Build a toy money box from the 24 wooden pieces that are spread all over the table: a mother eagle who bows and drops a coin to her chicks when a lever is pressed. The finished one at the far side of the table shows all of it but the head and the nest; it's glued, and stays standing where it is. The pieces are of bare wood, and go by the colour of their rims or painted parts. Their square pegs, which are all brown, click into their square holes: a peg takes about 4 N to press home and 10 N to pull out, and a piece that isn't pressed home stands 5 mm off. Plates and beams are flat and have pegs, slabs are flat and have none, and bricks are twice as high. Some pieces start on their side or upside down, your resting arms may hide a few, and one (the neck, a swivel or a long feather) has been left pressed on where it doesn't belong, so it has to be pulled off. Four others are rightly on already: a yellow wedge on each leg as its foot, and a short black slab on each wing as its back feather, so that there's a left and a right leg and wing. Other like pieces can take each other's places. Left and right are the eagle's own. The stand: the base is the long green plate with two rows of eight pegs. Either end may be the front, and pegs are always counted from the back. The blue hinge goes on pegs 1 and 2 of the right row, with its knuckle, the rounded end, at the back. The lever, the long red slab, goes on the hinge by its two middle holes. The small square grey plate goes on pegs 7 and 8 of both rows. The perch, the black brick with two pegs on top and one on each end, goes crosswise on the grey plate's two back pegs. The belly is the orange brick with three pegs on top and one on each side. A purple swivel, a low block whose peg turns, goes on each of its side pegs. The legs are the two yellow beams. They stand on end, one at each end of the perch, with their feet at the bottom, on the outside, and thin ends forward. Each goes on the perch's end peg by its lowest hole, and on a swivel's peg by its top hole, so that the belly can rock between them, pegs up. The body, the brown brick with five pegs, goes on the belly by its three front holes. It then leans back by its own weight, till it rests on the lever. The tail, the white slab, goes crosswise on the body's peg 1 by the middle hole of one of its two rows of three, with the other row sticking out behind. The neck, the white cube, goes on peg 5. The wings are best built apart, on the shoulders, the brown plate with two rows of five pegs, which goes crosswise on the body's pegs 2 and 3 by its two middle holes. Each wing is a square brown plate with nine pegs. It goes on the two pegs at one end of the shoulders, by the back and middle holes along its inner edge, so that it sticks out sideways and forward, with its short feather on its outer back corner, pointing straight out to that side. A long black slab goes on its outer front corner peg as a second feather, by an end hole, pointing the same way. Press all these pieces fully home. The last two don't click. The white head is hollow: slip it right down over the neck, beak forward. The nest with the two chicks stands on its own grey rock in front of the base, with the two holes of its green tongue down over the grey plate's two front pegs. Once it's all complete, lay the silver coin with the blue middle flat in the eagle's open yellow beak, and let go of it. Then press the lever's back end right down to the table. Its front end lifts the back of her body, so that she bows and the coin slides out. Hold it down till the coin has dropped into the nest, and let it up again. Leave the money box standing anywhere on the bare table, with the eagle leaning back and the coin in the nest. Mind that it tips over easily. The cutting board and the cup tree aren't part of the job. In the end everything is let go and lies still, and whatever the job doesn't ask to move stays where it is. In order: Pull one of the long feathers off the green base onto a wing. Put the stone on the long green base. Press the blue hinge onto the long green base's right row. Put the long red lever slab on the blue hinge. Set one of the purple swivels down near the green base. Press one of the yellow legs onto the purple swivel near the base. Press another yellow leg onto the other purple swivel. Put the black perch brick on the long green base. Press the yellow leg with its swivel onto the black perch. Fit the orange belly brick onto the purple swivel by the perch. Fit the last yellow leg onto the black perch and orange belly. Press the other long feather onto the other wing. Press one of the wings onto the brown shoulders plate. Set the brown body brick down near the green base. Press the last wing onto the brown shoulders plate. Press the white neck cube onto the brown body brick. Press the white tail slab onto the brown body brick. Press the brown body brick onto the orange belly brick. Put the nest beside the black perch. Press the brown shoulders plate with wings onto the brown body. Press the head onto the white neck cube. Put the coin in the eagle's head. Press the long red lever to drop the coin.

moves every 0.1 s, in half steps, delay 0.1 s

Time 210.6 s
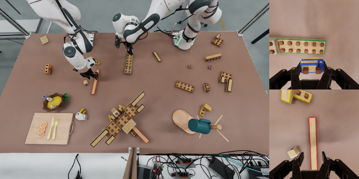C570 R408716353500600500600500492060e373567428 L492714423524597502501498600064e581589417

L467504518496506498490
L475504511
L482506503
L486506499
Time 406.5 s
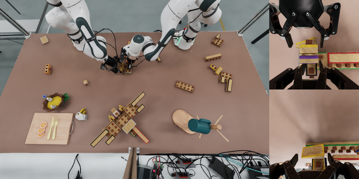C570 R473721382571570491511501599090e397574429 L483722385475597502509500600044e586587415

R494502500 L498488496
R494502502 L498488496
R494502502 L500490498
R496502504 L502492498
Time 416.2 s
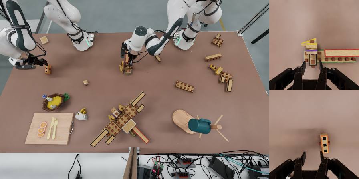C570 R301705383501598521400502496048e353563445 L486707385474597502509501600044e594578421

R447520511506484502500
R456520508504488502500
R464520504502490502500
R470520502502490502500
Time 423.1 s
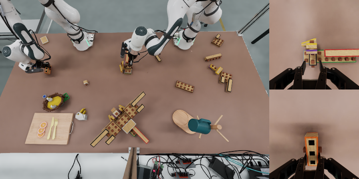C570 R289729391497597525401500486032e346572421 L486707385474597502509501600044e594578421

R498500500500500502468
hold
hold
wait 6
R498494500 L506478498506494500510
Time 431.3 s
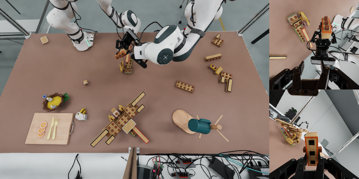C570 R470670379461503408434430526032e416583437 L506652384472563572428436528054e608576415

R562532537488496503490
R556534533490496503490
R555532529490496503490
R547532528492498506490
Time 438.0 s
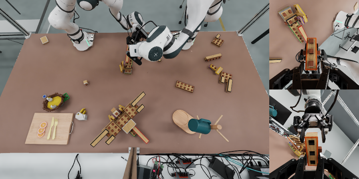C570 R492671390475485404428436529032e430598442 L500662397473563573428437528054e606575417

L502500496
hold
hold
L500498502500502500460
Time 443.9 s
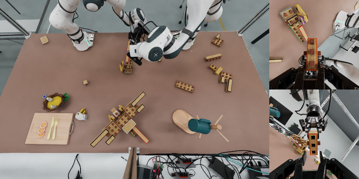C570 R495673404474486405428437529044e434603448 L501662396474563573428437529032e606576417

R433490523525520519515
R417488520533522522500
R431482510527516517500
R424482506527516515500
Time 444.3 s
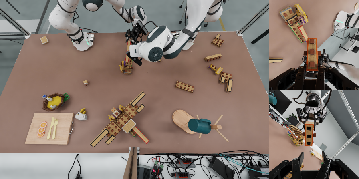C570 R487675408463494407437428529060e433601447 L501662396474563573428437529032e606576417

R412486505529516518500
R420490504525512515500
R417492508527512513500
R411496513531514512500
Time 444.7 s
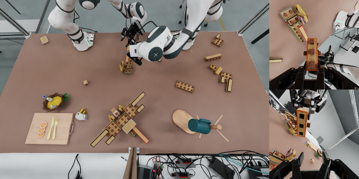C570 R476675411452503412446420526060e429596444 L501662396474563573428437529032e606576417

R421496512528510509500
R417494516530512510500
R411494519532514510500
R419494518528512507500
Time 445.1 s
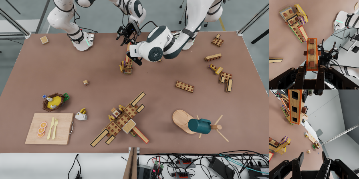C570 R466676415442513419454413519060e425592442 L501662396474563573428437529032e606576417

R419494520528514503500
R423496522528514503500
R425496522526512501500
R443494511520506501500
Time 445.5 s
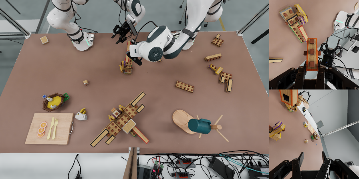C570 R456677421433522429459410511060e421587440 L501662396474563573428437529032e606576417

R449494509516504499500
R454494508514504499500
R455496510514506499500
R458496506512504499500
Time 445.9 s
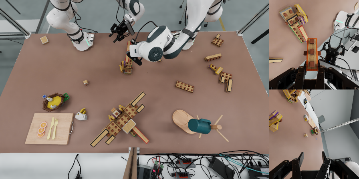C570 R451677424429526434460409506060e418585440 L501662396474563573428437529032e606576417

R462496504510502499500
R466496502508502496500
R466494500508502496500
R466494500508502496500
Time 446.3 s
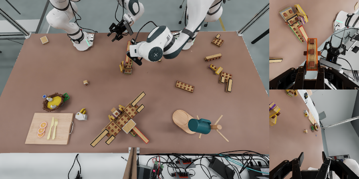C570 R447677427426529439461408503060e416583439 L501662396474563573428437529032e606576417

R468494498508500496500
R472494495506498496500
R476494493
R478494491
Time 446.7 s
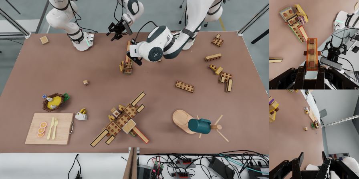C570 R445677429424531443461408501060e415582439 L501662396474563573428437529032e606576417

R481494489
R483494489
R483492489
R484490491
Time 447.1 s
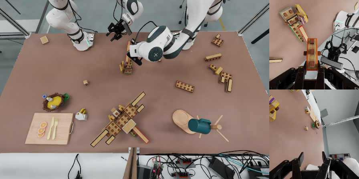C570 R445678428425532443461408500060e414581440 L501662396474563573428437529032e606576417

R490490495
R496494498
hold
R504502502
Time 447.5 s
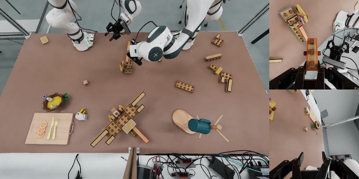C570 R442676427426533441460409499060e410578441 L501662396474563573428437529032e606576417

R506504502
R506506502
R485508525512512501500
R463508548522522501500
R464506546522522501500
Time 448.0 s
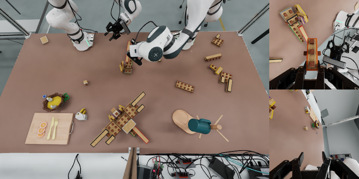C570 R441676429425534444460408498060e409578441 L501662396474563573428437529032e606576417

R457500550526524497500
R453498558528526495500
R460496546522520495500
R459492550522522493500
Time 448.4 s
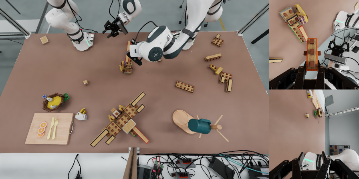C570 R435678439418541461459409490060e406576441 L501662396474563573428437529032e606576417

R459494562526526491500
R460494574531532488500
R464492576533536486500
R474492575531538484500
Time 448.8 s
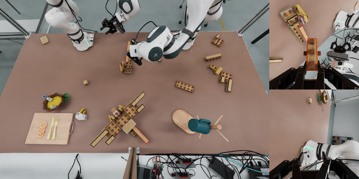C570 R430678450415549481454413483060e400572443 L501662396474563573428437529032e606576417

R482490573531538482500
R492492570527538479500
R501492566527538477500
R509492561523538475500
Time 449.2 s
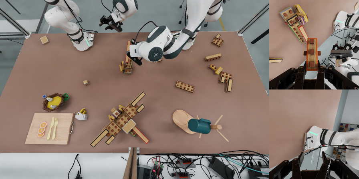C570 R428678461417556506444419480060e393568447 L501662396474563573428437529032e606576417

R517490557523540475500
R526490547521540473500
R532488542519542473500
R540488532518542471500
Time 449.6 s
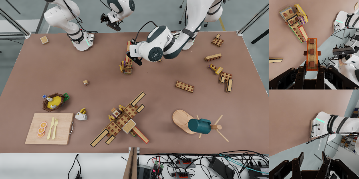C570 R432677472430563534430431484060e385565454 L501662396474563573428437529032e606576417

R547488524516542471500
R551488515514542471500
R556488509512544471500
R560488499510544470500
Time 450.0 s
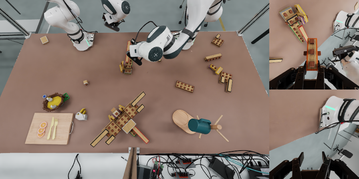C570 R439677476447567552419441494060e379563460 L501662396474563573428437529032e606576417

R561488491510546470500
R563488479507546472500
R562488471505546472500
R562488459503546472500
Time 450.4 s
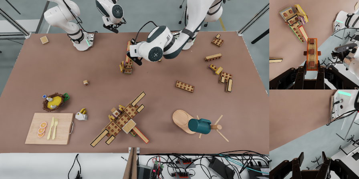C570 R451676475475570567412455514060e374563464 L501662396474563573428437529032e606576417

R561488453501546474500
R557490443499546474500 L498520498488494495490
R555492437499548476500 L496538496475488489490
R550494428497546476500 L498554498465484484490
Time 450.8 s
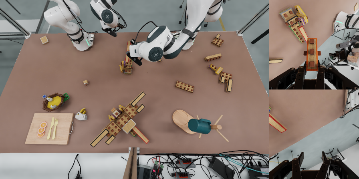C570 R462676466503572570413468537060e371563467 L500663395472564571428437529032e606575417

R544496424497546478500 L508562504457482478490
R529494445499534484500 L516544509463486478490
R523494443499532486500 L524540507461486478490
R523496439497534486500 L526540501459484478490
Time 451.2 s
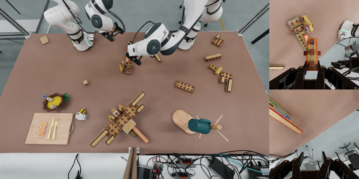C570 R468677455524572565420477555060e370563469 L497671395471574561423444531032e605574420

R521494447499528488500 L526536497463484480490
R515496439497530488500 L524538499463484480490
R514498433497532488500 L524540499463482480490
R511498436497530490500 L522536497465484482490
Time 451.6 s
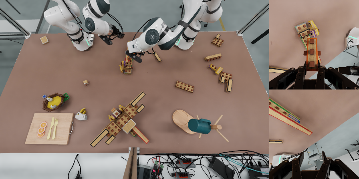C570 R472679443541571557431484570060e369563469 L497678394473585545417456534032e605571427

R505502434499532490500 L522538499465482482490
R504504430499532490500 L522538497463482484490
R503504434499530490500 L522534497463482484490
R498508430496532492500 L520534497463482486490
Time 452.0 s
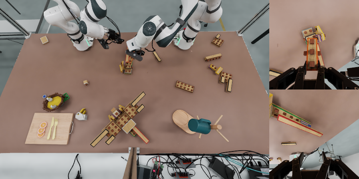C570 R473681432552571547442489581060e369563468 L497684394476592532412465533032e605570430

R496512428498532492500 L520532497463482486490
R496514432498532494500 L518530495465482488490
R492518431498532494500 L518528495465482488490
R492522429500532494500 L518528495462482490490
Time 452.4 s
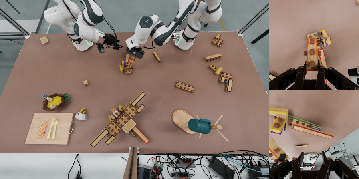C570 R470684417563571531461495592060e369563468 L497691394480597513408477531032e603569433

R492526431500530494500 L516528495462482490490
R488532429502530496500 L512530497464482492490
R488540429502530496500 L510530497464484494490
R488546429502530496500 L506532496466484496490
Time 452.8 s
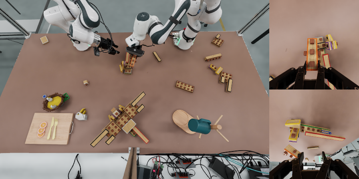C570 R466687405569571515479500598060e370563466 L498697393485599495404487526032e602570434

R488554431504530496500 L502536496466484496490
R489558435506530498500 L498538498466484496490
R493558442506526498500 L494538498468484498490
R506542460506518498500 L492526500478488501490
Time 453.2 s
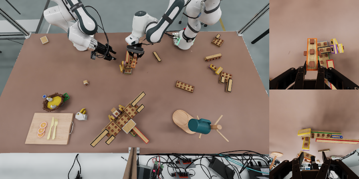C570 R460693395570571502495502600060e372562461 L499701392489597479403494521032e599570434

R522540469506512496500 L484522497478488501490
R534536472506510496500 L478518491474488501490
R540534472504508496500 L473514489472488501490
R539534476504506496500 L472512493474488499490
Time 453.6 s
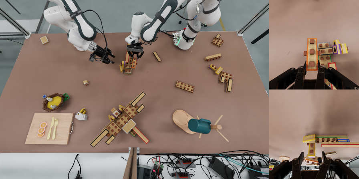C570 R456699389569572494506502600060e375563455 L499707393491594467401497516032e595572434

R541526482506502494500 L468506492478490499490
R539518488506500494500 L468502490480492499490
R538510492506498494500 L469498486482494501490
R536504494504498494500 L469496486482494501490
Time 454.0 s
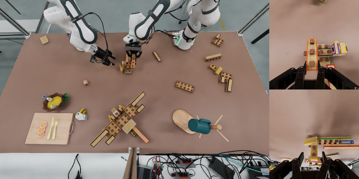C570 R457702387569572493509501600060e377563450 L496709393494591459401499512032e590575434

R536502494504498494500 L469496486482494501490
R534502496504498494500 L469496488482492501490
R532504498504498494500 L472494491486494501490
R524506501 L478494491488496503490
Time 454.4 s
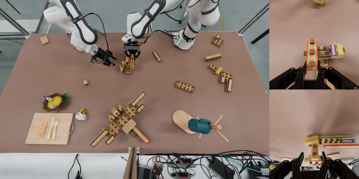C570 R458702386569572493509501600060e377563448 L494709393496589454400500510032e587576434

R516506505 L485492489490498503490
R508504504 L489492485492498504490
R502498504 L491490487492498502490
R498494502 L491490489492498504490
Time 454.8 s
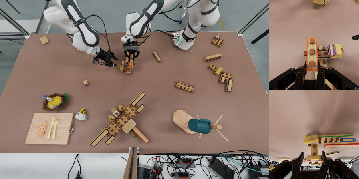C570 R462704386571571495508499600060e379564444 L492710393496588453400501508032e586577434

R498492502 L490492493494500502490
R496492502 L492496498
R498492502 L496498498
R498492502
